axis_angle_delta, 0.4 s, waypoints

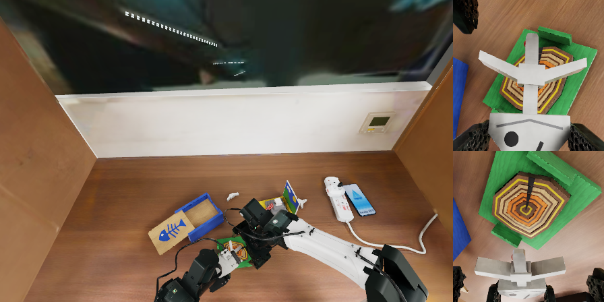R 225 34 118, 7 41 -91, -78 -55 -30, 87. L 193 104 93, 59 -42 -69, -77 -54 -34, 51. Camera -49 68 882, 69 2 -72, 0 -100 -3

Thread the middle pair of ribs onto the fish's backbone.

right position: 4.6 -1.0 1.0; rotation: -0.26 -0.78 0.56 16.9; gripper: 8.8
left position: 0.0 0.0 0.0; rotation: 0.64 -0.21 0.74 0.1; gripper: 4.1
